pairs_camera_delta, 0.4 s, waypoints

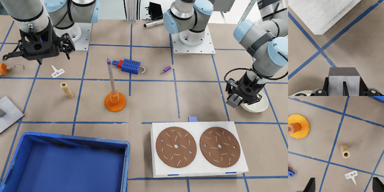R -307 -124 646, -12 39 91, -95 22 -22, 88. L 394 18 819, -6 52 85, -78 -56 29, 45. Camera 813, 6 -50 -86

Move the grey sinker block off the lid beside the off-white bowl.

L: position x=-2 y=+20 z=+36 rotation rx=+0.1 ry=-0.1 rz=+0.1 grip=-40
